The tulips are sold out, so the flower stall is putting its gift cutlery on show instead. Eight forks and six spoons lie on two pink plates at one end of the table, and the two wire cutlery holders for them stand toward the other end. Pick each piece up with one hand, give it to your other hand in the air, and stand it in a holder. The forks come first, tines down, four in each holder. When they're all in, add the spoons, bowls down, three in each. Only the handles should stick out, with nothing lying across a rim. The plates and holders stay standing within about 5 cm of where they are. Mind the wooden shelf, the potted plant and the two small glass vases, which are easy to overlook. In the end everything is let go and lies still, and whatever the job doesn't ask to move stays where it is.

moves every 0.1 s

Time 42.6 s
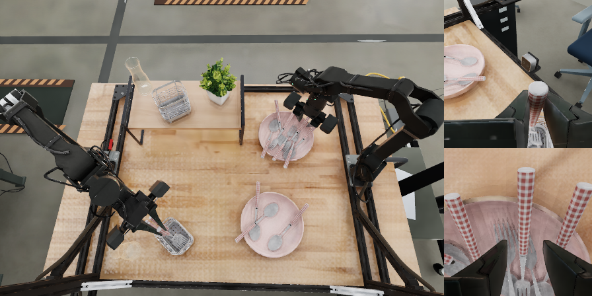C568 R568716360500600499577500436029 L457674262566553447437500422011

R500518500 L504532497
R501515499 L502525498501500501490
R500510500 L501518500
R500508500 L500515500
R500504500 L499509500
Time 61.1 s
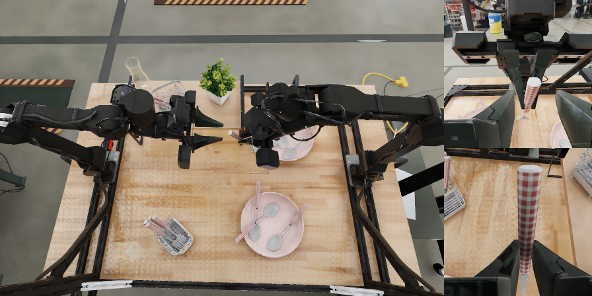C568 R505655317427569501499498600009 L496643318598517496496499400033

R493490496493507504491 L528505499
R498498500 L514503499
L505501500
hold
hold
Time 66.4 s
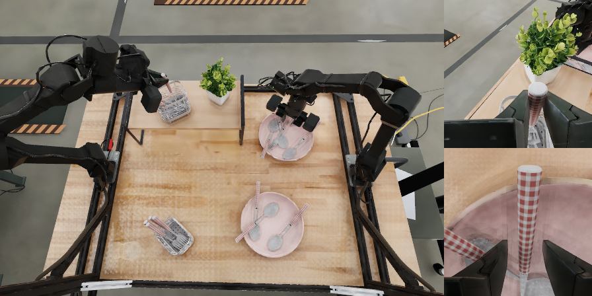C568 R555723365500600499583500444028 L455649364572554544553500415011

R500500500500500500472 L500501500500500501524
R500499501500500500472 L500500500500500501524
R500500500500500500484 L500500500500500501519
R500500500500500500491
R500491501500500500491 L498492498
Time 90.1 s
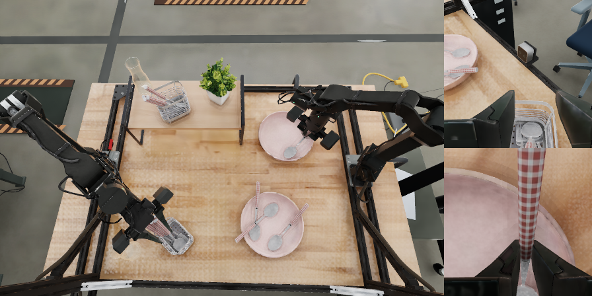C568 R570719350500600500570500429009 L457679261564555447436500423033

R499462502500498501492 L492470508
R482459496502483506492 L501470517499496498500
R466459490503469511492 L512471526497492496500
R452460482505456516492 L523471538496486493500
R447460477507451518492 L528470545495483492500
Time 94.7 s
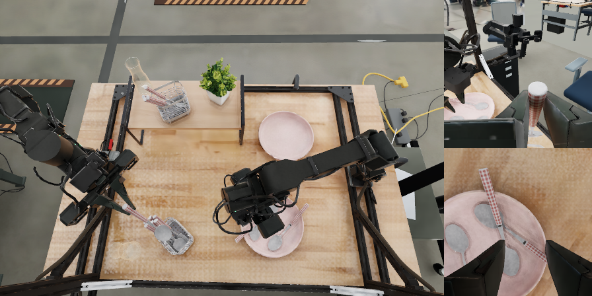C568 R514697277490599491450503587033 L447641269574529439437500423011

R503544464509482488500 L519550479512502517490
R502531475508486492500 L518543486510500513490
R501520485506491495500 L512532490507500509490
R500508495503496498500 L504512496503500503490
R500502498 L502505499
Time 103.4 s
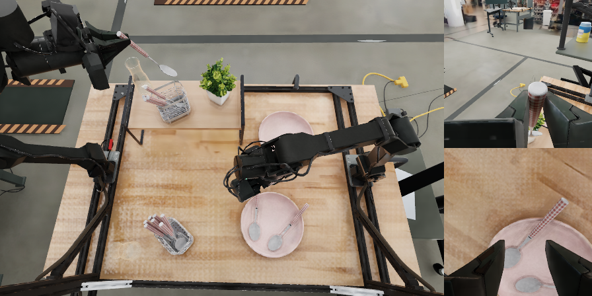C568 R519694294483598494589518542033 L445602354585522548550498413011

R510542480497537483500 L495515517496493511490
R508534485500535487500 L513535515492498515490
R507529487502532490500 L522549517489499517490
R504519492502522493500 L519541512492500513490
R503511495502514496500 L512528508495500508490
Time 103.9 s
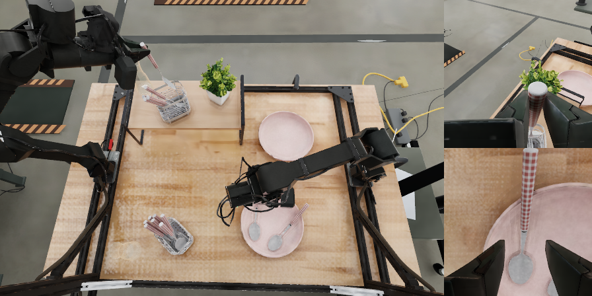C568 R522709287500600499600500492033 L451619362575547547553500415011

R501504498501506498500 L504512503498500503490
R501502499 L501504501
hold
hold
hold
R501503500500499500495 L502505501500500501490
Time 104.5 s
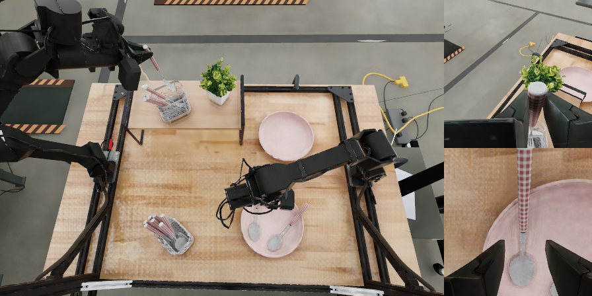C568 R522709287501600500599499489033 L452621362574549547553500415011

R501505500500499500495 L504510502499501501490
R501513500 L508524505498501502490
R500517500 L510535507498500503490
R500522500 L510540506498500504490
R500524500 L508538504499500503490
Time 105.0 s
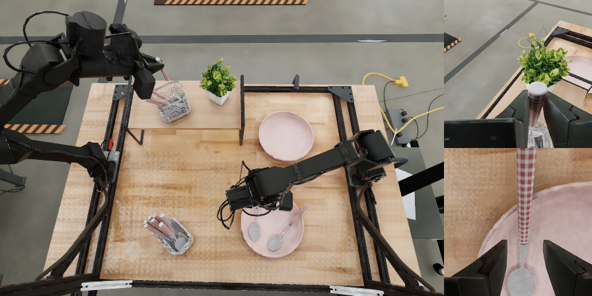C568 R522717287501600500599499490029 L455636364572553544553499415011

R501520500 L505530502
R501516500 L503524501499500501490
R500511500 L501518501
R500509500 L500515500
R500504500 L500508500
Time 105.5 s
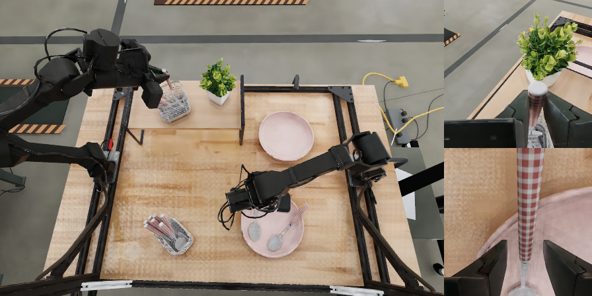C568 R522723287501600500599499490029 L456646365571555544553500415011

L500502500
hold
hold
hold
R500499500500499500471 L500501500500500501524
R500499500500499500471 L500501500500500500524
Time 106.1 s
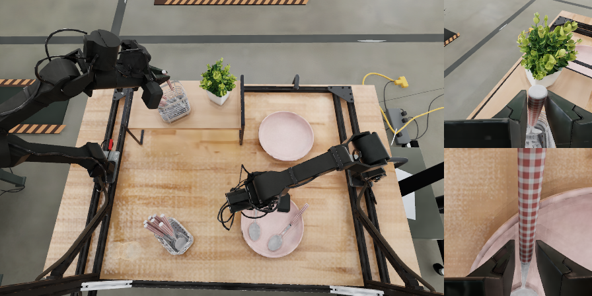C568 R522723287501600500599499490016 L456646365571555544553500415014

R500500500500500500484 L500501500500500500519
R500500500500500500492
R500492501500500500492 L499495499
R500484502500500500492 L498491498
R499466505500498502492 L494481497
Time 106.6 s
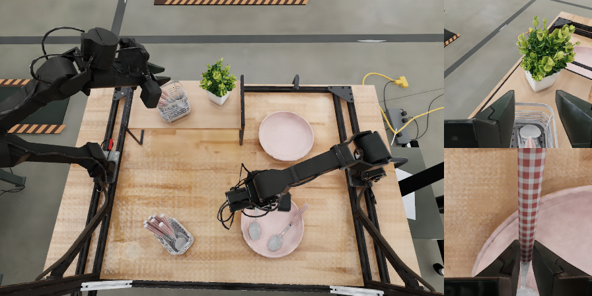C568 R522719287500600500600500490009 L456644364571555544553500415033

R498453507500495503492 L492476495
R489443516500480511492 L495477493500501499500
R482443525501466518492 L498484492500502499500
R478444530505459523492 L509491485501506497500
R480446530509459524492 L518495479502510495500
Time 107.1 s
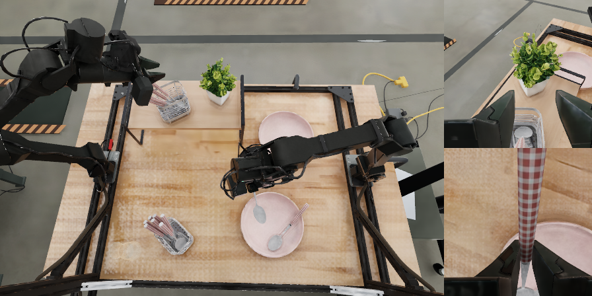C568 R515692298475597498590524536009 L456635359575552540548499412033

R481447530515460525492 L527500471503515492500
R482447531518461525492 L531502465503517491500
R484449530523462524492 L534504460504518490500
R486451528526463523492 L533504459504517489500
R490459522528466520492 L531505458503516488500
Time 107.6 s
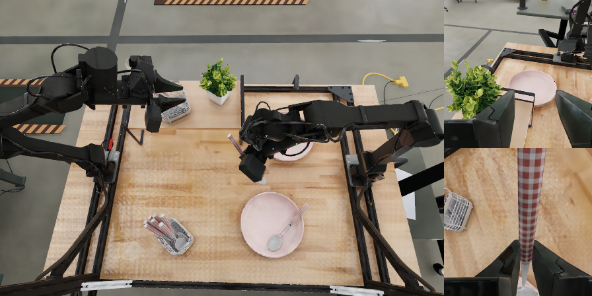C568 R507667312439579501533525591009 L472637340591536519521498402033

R492466519529468517492 L529506457503516488500
R495478512522478511492 L527505457502515488500
R497487508515486507492 L525505458502514489500
R499495503506494503492 L525506469501510492500
R500498501 L525505479501506494500
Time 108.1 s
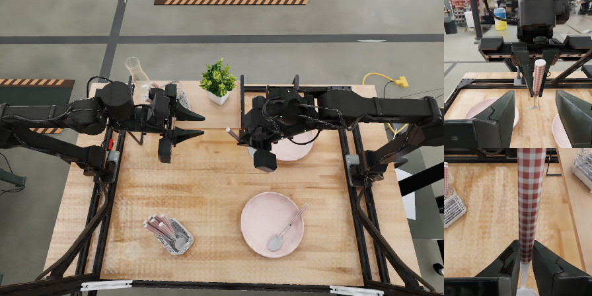C568 R505658317427569502503501600009 L485640321598519498498499400033

L529505490500503497500
L533505496
L531505500
L527504500
L520503500
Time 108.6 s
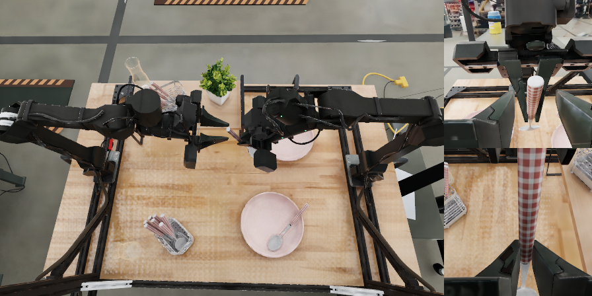C568 R505658317427569501503501600009 L499642319598517496496500400033

L514502500
L507502500
L502501500
hold
hold
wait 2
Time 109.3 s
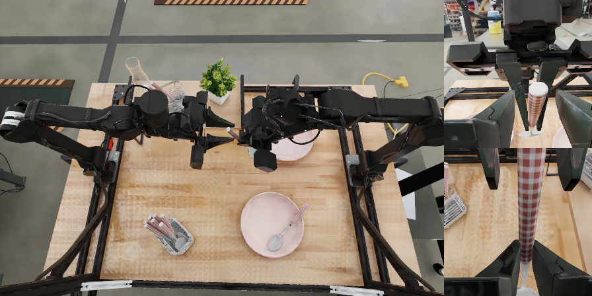C568 R505658317427569501503501600009 L502643319598517496496500400033

L501500499500500500467
L502500499500500500467
L501500500500500500479
L501500500500500500490
L501500501500499500490
L500499500500500500490
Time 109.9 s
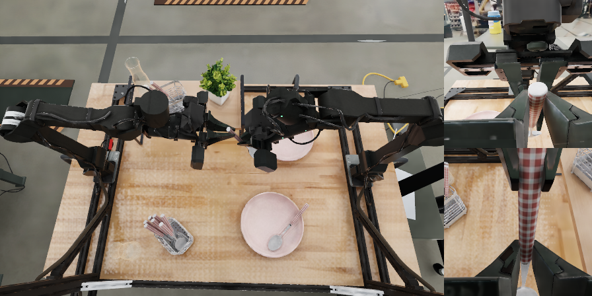C568 R505658317427569501503501600009 L502643318598517496496500400011

hold
hold
hold
hold
R501500500500500500526
R501500500500500500526
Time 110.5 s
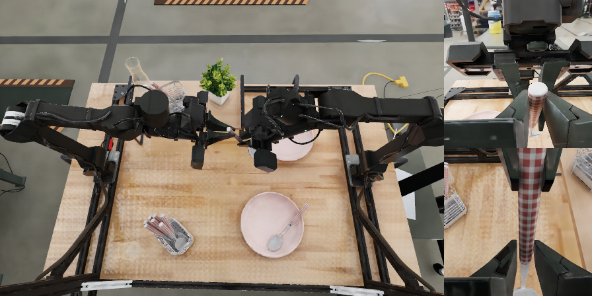C568 R505658317427569501503501600022 L502643318598517496496500400011

R511489500500500500520 L498500500
R521480500 L496498500
R524483497497502498500 L482488505500499500490
R521493493493505497500 L469479510499498501490
R521516482482514490500 L459466522497494501490
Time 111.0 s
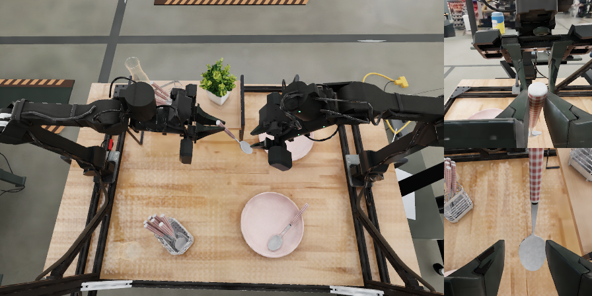C568 R514653315430571500508508599033 L494637322598518499499499400011

R523532472474522484500 L455458530496492502490
R526544468471531479500 L452455534496490501490
R527547466471534477500 L451456533496489500490
R528548466475537477500 L449460532496487500490
R528548467478538476500 L446461531497485499490
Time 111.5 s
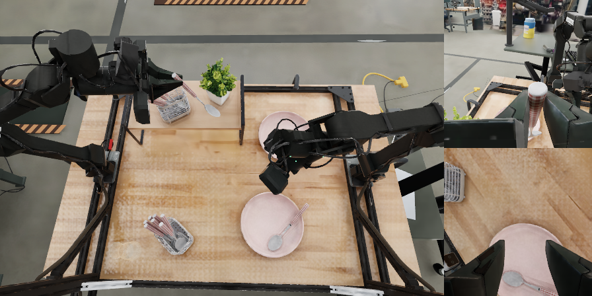C568 R527675298458590493566536566033 L470614339597519517519492402011

R529546467482539477500 L443465532500482500490
R531545468485541477500 L441467533502479500490
R532543468490541479500 L447478529504479503490
R531543470493542479500 L454485526505480505490
R528538474496543483500 L477504521501487510490
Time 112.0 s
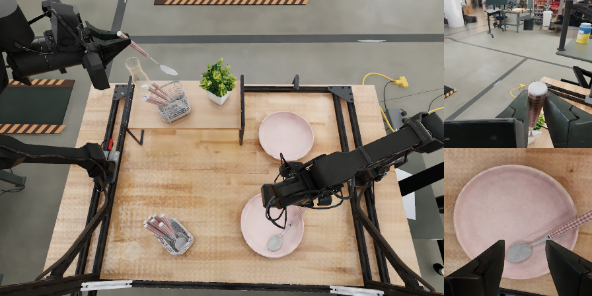C568 R542696282488599493599512497033 L445602354585521548550498413011

R525533478499545486500 L495516518496492512490
R522528480501544490500 L513535516492498514490
R520525483503543492500 L522548517490499517490
R514517489503531496500 L518541512492500513490
R509511493503521498500 L511529507494500509490
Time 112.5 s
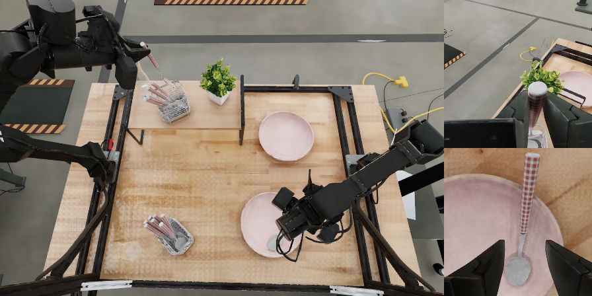C568 R551708274500600499577499436033 L451619362575547547554500416011

R504505497502509499500 L504513503497500503490
R502502500501503499500 L502505501
hold
hold
hold
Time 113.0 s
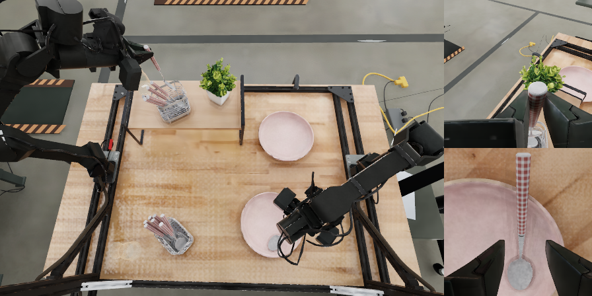C568 R552709273501600501573500432033 L452622362574549546553500415011

hold
R500503500500500500495 L501505502
R499505500500500500494 L504510503500500501490
R500513500 L508524505499500503490
R499518500 L510533506498500504490
R500522501 L509539506498500503490
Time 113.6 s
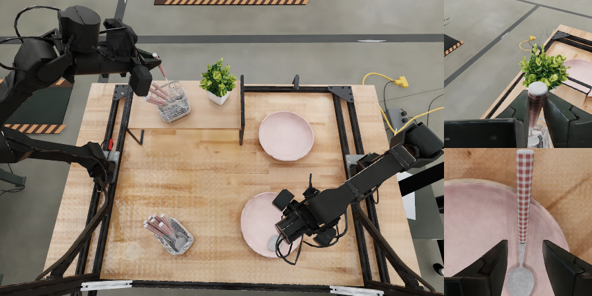C568 R551715273501600501573500432028 L455632364572552545553500415011

R500523501 L507538505499500502490
R501521500 L505531504
R500516500 L503524502499500502490
R500511500 L501517500
R501508500 L500514500
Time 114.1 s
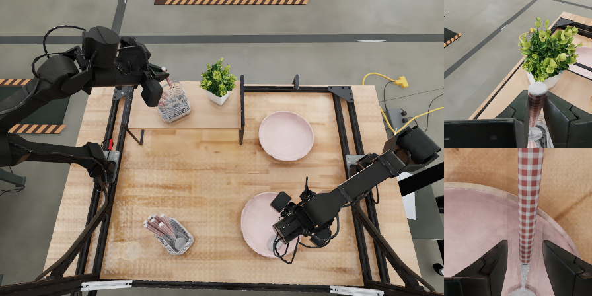C568 R552723273501600501573500432028 L456645365571555545554500416011

R500504500 L500507500
L500503500
hold
hold
hold
R500500500500500500472 L500501500500500500524
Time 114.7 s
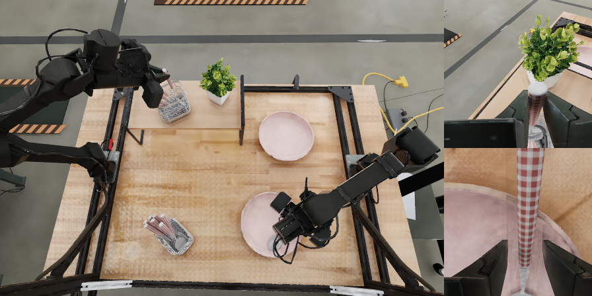C568 R552724273501600501573500432022 L456646365571554545554500416012

R500499500499500500472 L500501500500500500524
R500500501500500500485 L499500500500500500519
R500500500500500500491
R501491501500500500491 L499496499
R502481501500500500491 L499493498
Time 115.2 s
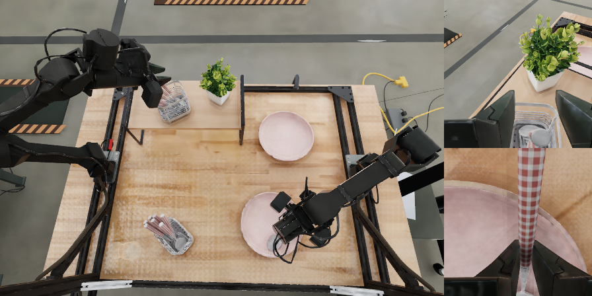C568 R551721273501600500573500432009 L456645365571554545554500416033

R499466503499498501491 L496485497
R497457505499495502491 L494480496
R482454514500481508491 L493478495
R468456522501468514491 L495482495
R460460529503461517491 L501488492500503499500
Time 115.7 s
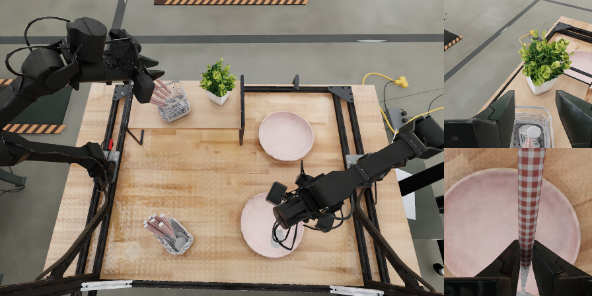C568 R543701280488599499590510458009 L454636363571554545553500415033

R460461530506459518491 L507492488501506498500
R461461531510459519492 L516496481502509495500
R461460532512460520492 L521499476502512494500
R462459533516461520491 L526502471502514492500
R463458533519462520491 L528503468503515492500
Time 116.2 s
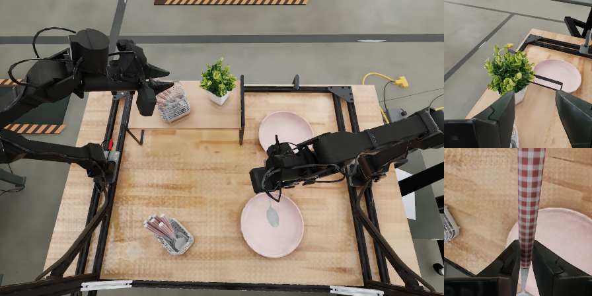C568 R524682296458591499587541529009 L463636351583545532536498407033

R465458533523463520492 L529504465503515491500
R467458534526464520491 L528504464503515491500
R471462531529464517491 L527504464502514490500
R475465527531464515491 L525504463502514490500
R479471523532465513492 L524504462502513490500
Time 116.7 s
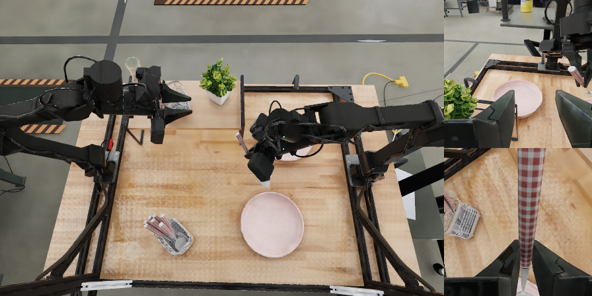C568 R509663311432574502535530589009 L476638333595529511511499401033

R481474521532467511491 L523505461502513490500
R487482515525476508491 L521505468501511491500
R492488509517484505491 L520506475501508493500
R496496504507493502491 L522505485500504496500
R499498502503498501491 L524504492
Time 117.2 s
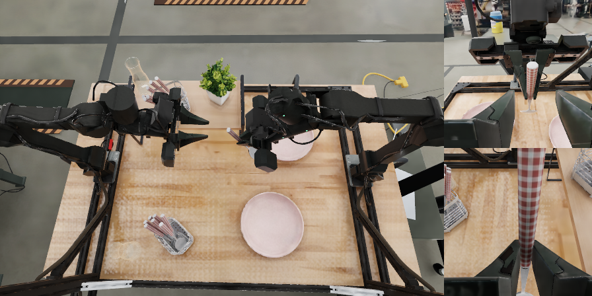C568 R504657317425566501502501600009 L487640319598517497497500400033

L527504498
L530504499
L527504500
L522504500
L515502500
